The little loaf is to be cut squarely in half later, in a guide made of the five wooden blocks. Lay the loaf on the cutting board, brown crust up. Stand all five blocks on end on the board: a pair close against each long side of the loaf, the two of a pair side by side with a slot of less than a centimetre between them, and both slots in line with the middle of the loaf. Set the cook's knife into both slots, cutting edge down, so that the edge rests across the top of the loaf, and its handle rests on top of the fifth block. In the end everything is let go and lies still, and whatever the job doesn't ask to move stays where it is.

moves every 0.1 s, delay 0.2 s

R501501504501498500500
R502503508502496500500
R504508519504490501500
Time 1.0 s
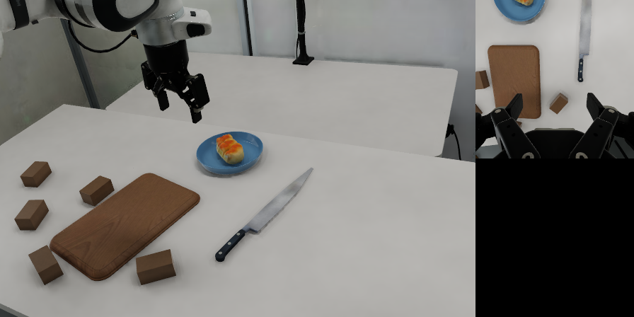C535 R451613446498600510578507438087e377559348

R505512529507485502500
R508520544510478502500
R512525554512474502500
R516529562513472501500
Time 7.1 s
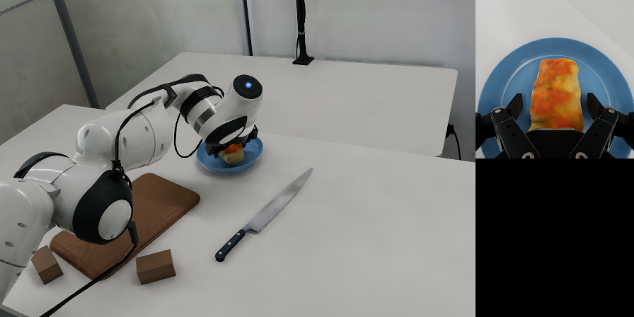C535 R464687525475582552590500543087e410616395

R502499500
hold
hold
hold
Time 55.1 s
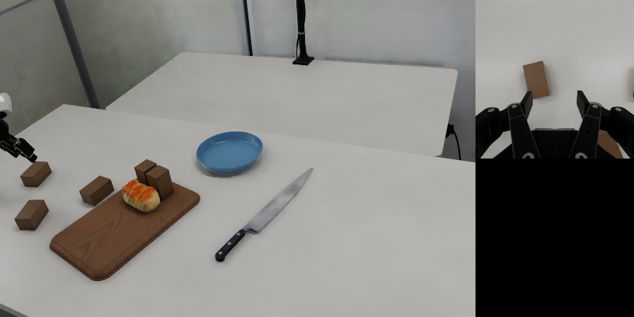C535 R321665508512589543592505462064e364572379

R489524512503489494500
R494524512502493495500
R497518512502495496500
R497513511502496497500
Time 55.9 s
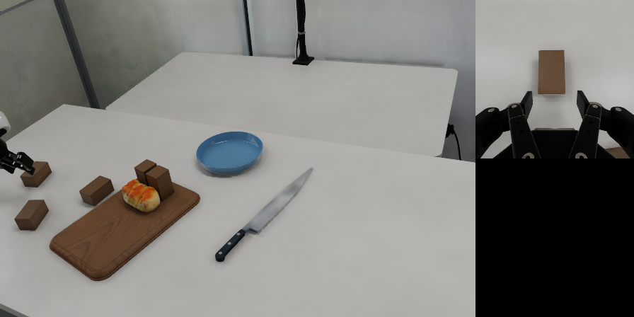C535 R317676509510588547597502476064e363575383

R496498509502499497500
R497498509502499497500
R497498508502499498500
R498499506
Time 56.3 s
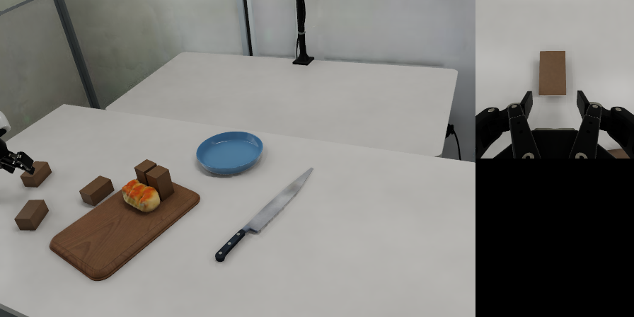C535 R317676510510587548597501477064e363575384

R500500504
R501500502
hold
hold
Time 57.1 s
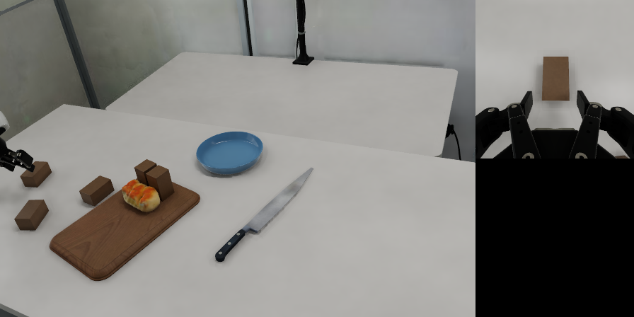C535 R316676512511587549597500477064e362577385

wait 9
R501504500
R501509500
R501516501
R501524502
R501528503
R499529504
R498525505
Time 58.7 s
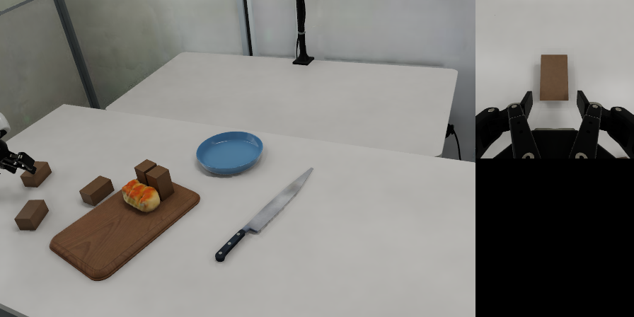C535 R317680511513587548597499476064e362578386

R496520506
R496514507
R496510507
R496507507
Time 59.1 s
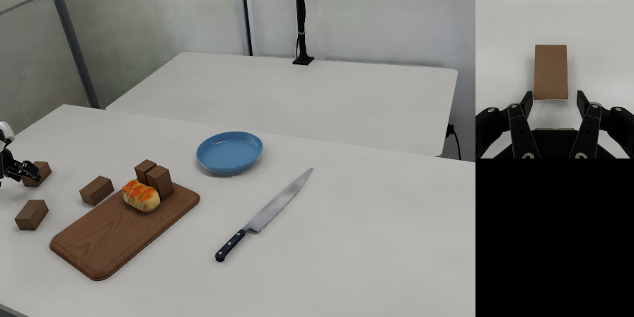C535 R318686511513587547597498476064e362579388

R495505507
R495505507
R495504507
R496504506
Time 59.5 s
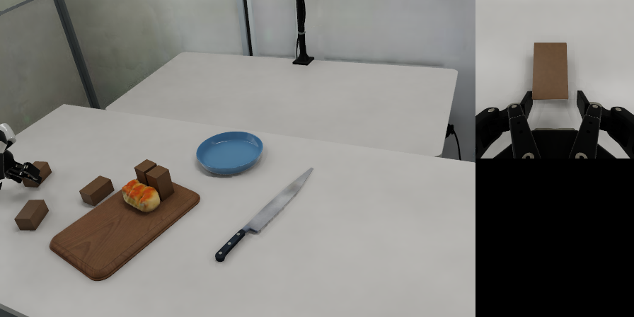C535 R318686511513587548597498476064e362580389

R498503505
R499502503
hold
hold
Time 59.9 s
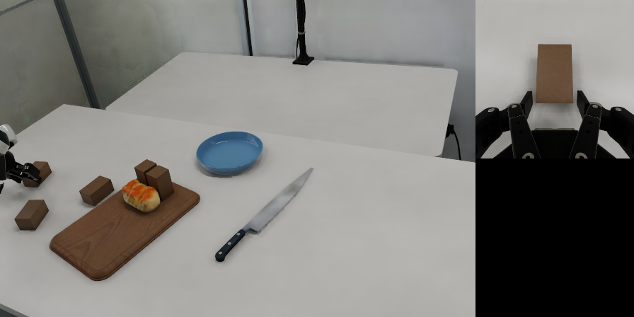C535 R317687513511587549597500477064e362581390

hold
hold
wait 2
R501499499500500499460
R501499499500500499460
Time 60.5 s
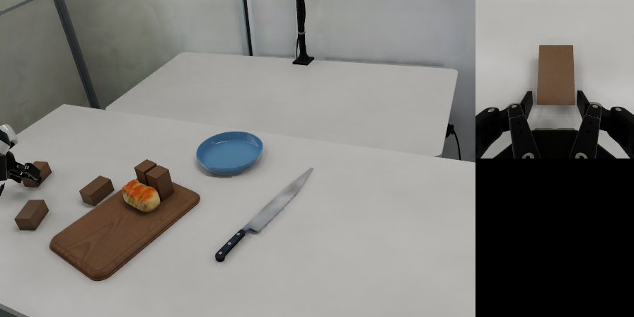C535 R316687513511587549597500478064e362581390

R501499499500500499460
R501499499500500500460
R501500499500500500460
R501500499500500500460
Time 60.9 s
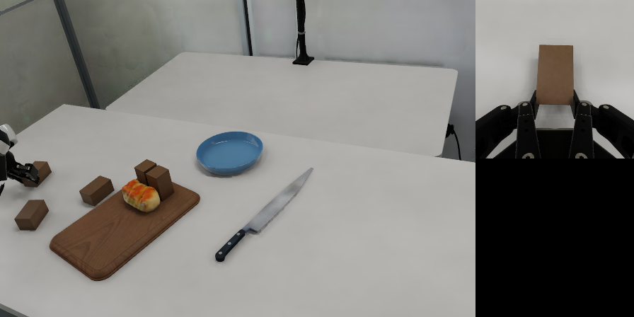C535 R316687513511586549597500478046e362581390

R501491498500500500460
R501483498
R505470495497499498490
R509459491495498496490
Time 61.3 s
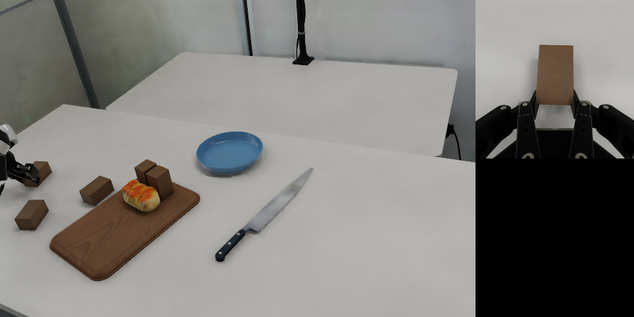C535 R317687513511586549597500478046e362581389

R520454481488494491490
R529454473483491487490
R538460464478488484490
R543466460475486483490
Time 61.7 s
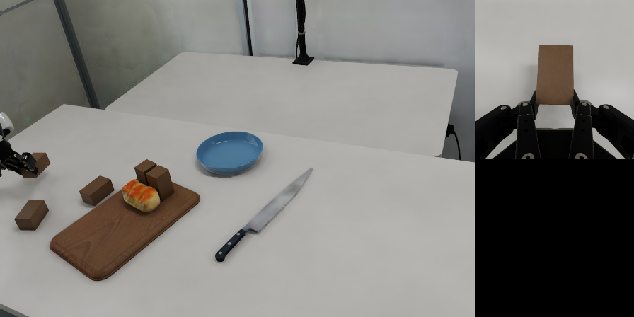C535 R321676511516588544598492480046e362577385

R547473456472484484490
R549477454471484485490
R550479452470483487490
R551480450469483488490
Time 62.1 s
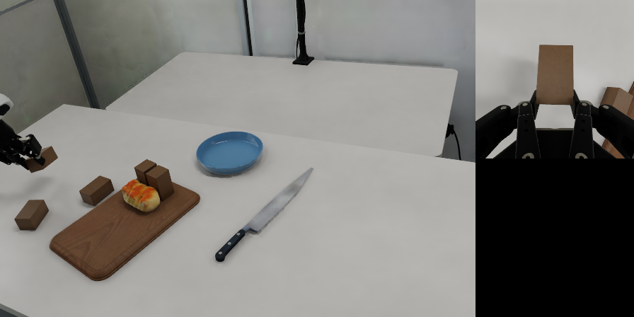C535 R336667501530592525595470496046e363572380

R551480449468483489490
R551480448468484491490
R552481448467484492490
R552481448467485494490
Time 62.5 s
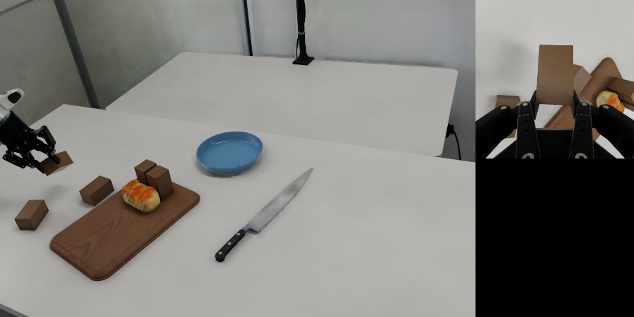C535 R354662488544590504588457520046e364570377

R553482448466485495490
R553482448466486496490
R554483449465486497490
R554483450465486497490
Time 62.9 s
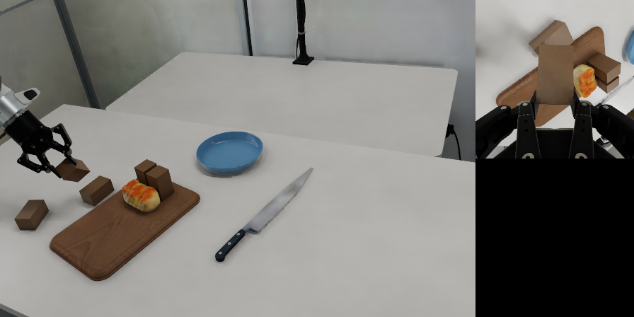C535 R371657474554582482579458544046e366569375

R555484452464486497490
R556486454463487497490
R554493458462488498490
R551501462462489500490
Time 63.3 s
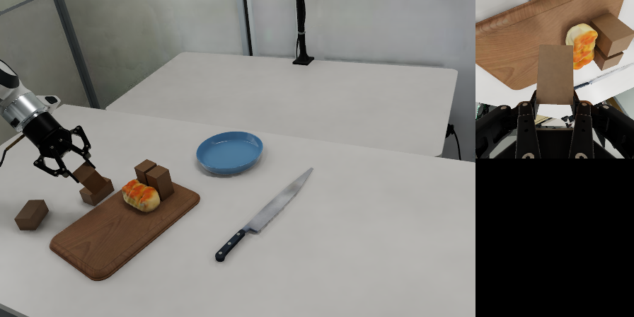C535 R389652460561569462571472564046e368569376

R539514476468491501490
R528524488475493502490
R515532502483495503490
R507536511489497504490
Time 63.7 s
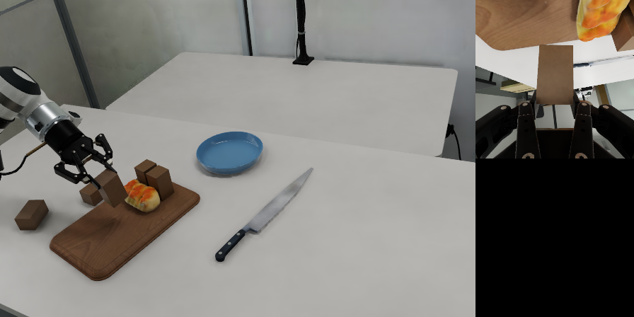C535 R403653451567553448565490575046e370572379

R502533515492498504490
R499529518495498504490
R497522516496499504490
R496516514497499504490
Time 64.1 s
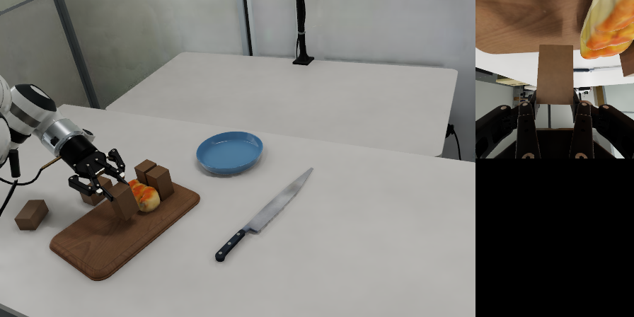C535 R405663453568549446564496577046e372577385

R496509510497499503490
R497505507498499503490
R498503505498500503490
R498502503498500503490
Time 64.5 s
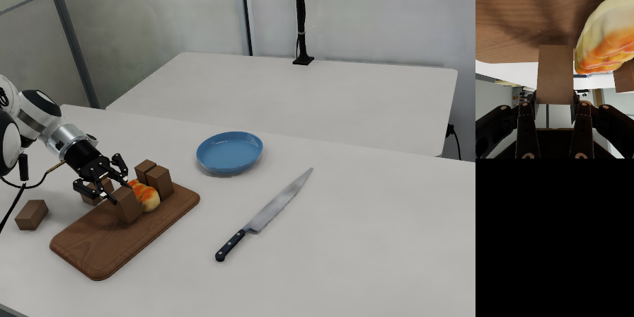C535 R405667456568549446564496577046e372580388

R498502503497500503490
R497503502497500503490
R497503501497499503490
R498502500497500502490
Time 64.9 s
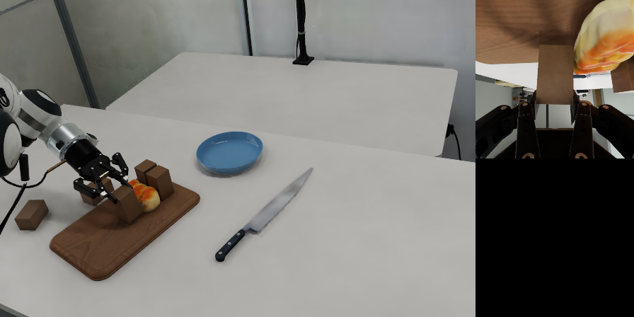C535 R405667457568549446564497577046e372581389

hold
R499499499
hold
R499499499
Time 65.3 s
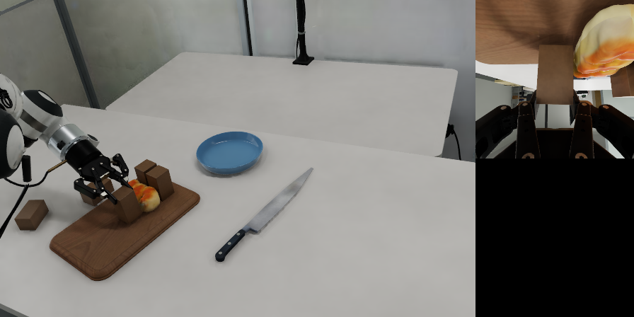C535 R405667457568549445563499577046e372582390

R498500499
R498500499
R498500498
R499500498
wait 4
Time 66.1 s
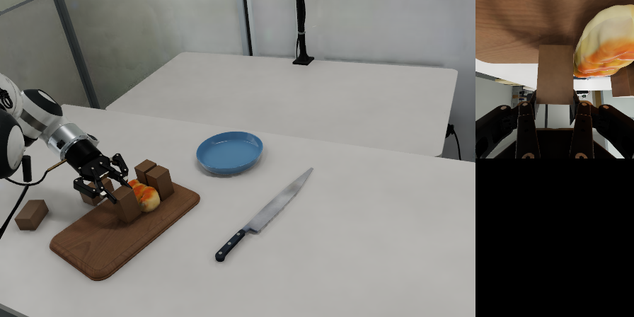C535 R404667457567549445563500577046e372582390

hold
R502501501500500501490
R503503503
R503505503499500502490
R504506504
R503508504
R503508504
R502508504
R502507504
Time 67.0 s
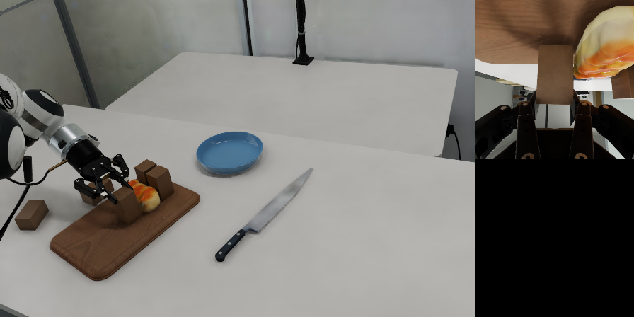C535 R405668457567549444564501577046e373582390

R502506504
R502505504
R502504504
R502504504
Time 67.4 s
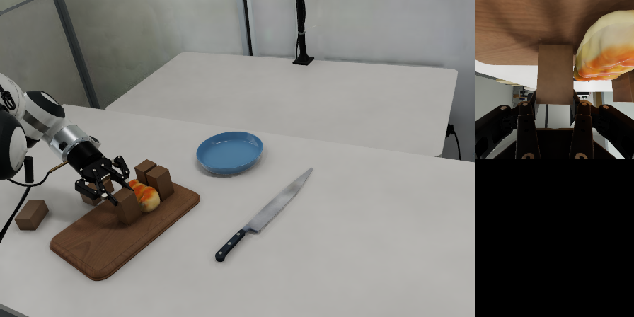C535 R405669457567549444564501577046e373583391

R501503503
R501503503
R501502502
hold
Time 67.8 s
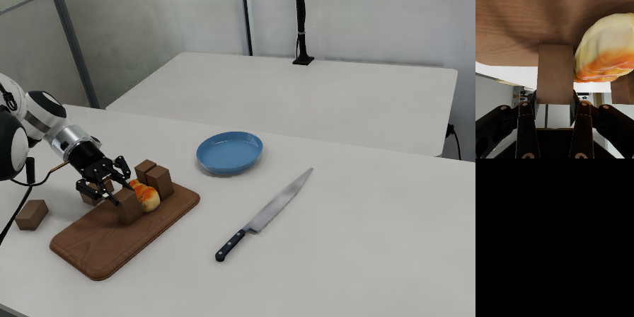C535 R405669458566549444564502577046e373584391

hold
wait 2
R500500500500499500519
R500501500500499500519
R500500500500499500519
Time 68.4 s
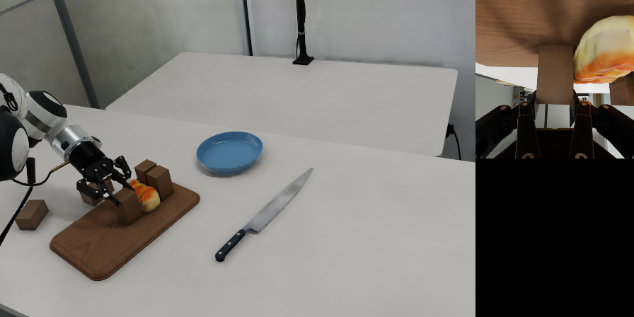C535 R405670458566550444564502577046e373584392

R500500499500500499514
hold
hold
R498492501
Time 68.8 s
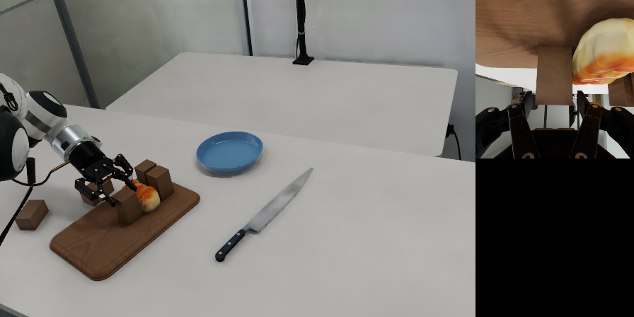C535 R405670458566550444563502577064e373583391

R495485503
R492473508501500501500
R489461513502500502500
R492458522508500509500
R495459528513501516500
R502470534518502523500
R509479539522502527500
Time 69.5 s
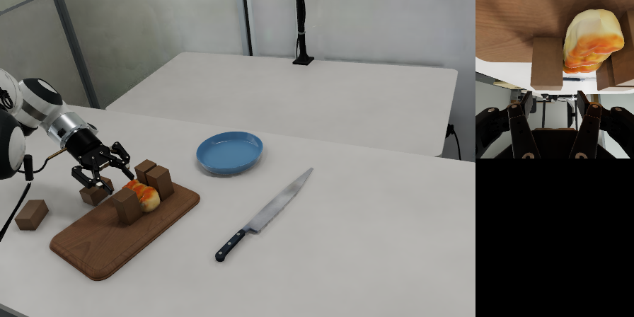C535 R403661465564557448563501578064e373582390

R515488542524502528500
R516493543524502528500
R512497540522501527500
R508499537520501525500
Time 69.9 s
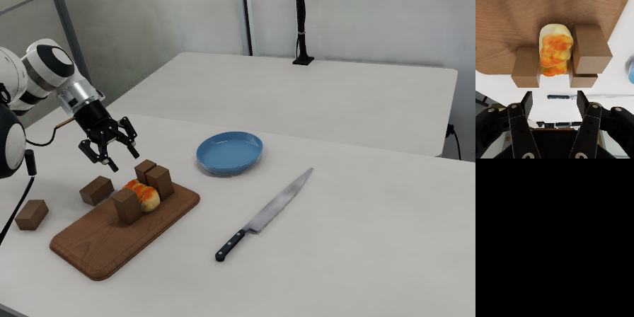C535 R408656478544583465564499577064e378578385

R503502527515501519500
R499504518511500514500
R495506510506500509500
R492509505503500506500
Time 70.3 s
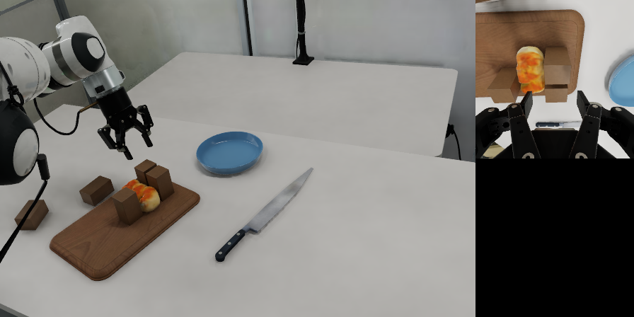C535 R413657487525595481565498576064e384578382

R492510501501500504500
R492511499
R493509498
R494506498
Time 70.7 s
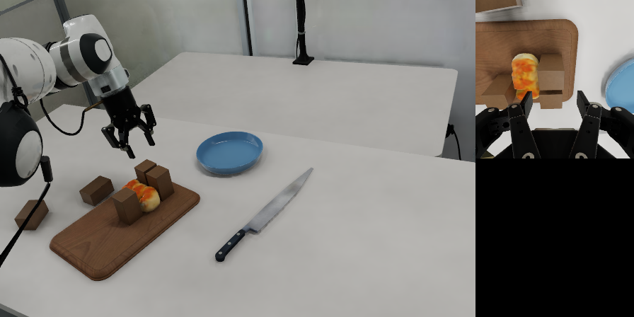C535 R413658489522596483565498576064e385578382

R494504498
R495503498
R495503498
R495503498
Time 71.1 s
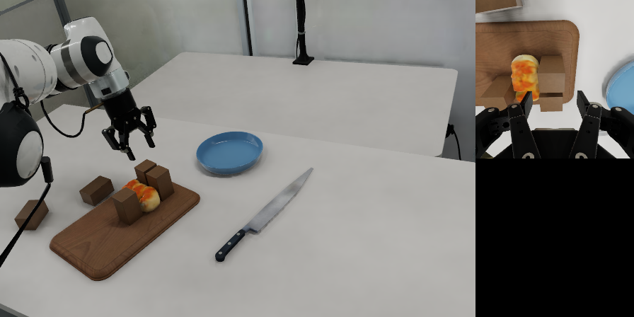C535 R413659489522596483565498576064e386578382

R495502498
R497501499
R498500499
hold
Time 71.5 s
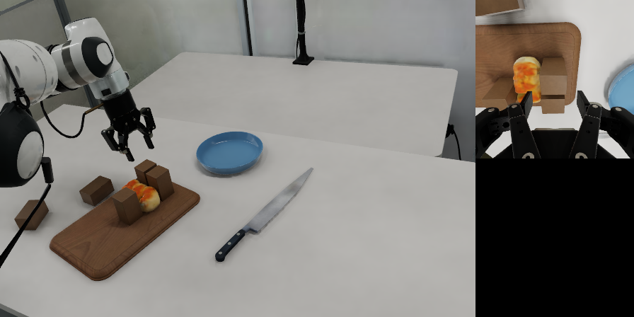C535 R412660489520597483565500576064e386578382

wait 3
R501504499
R501509499
R501516498
R502521498
R502523498
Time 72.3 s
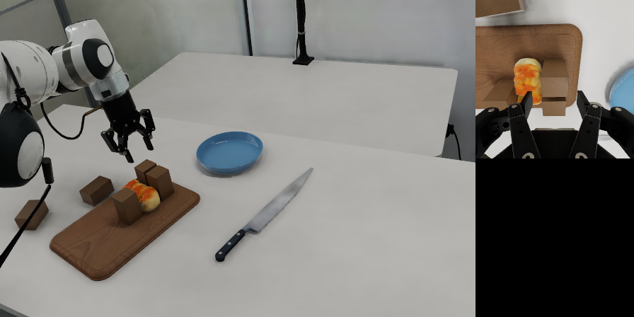C535 R411662489519597484565500576064e386578382

R503524499
R504521500
R504517501
R504512501
